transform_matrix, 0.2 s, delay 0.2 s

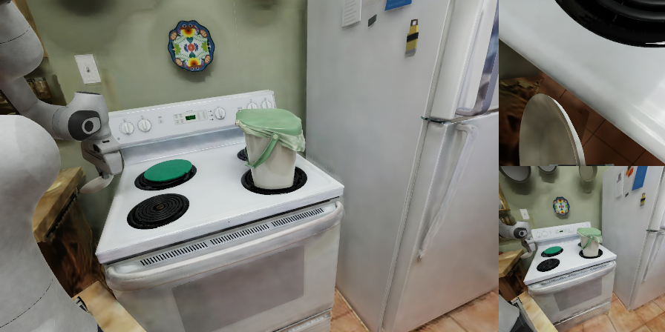R 328 470 83, -11 14 -98, 2 -99 -14, 6. Camera 33 -436 438, 70 57 -43, 59 -80 -9
matrix: 0.994 0.022 -0.107 0.328 0.037 -0.990 0.140 0.470 -0.103 -0.143 -0.984 0.083; gripper: 0.006

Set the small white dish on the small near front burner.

matrix: 0.969 0.109 -0.221 0.368 0.168 -0.949 0.268 0.361 -0.181 -0.297 -0.938 0.079; gripper: 0.000
